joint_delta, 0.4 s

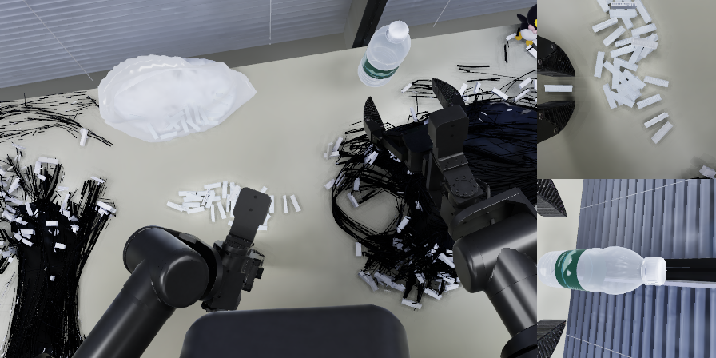R joints 20 -27 10 -102 -24 9 -7, 445 -256 132, 88 13 -45, 15 -99 1, 105. L joints 1 19 -41 -105 58 70 50, 214 43 19, 18 -9 -98, -47 -88 0, 27. Camera 142 5 1207, 16 -2 -99, -14 -99 0

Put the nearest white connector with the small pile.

L495502490514490489488499
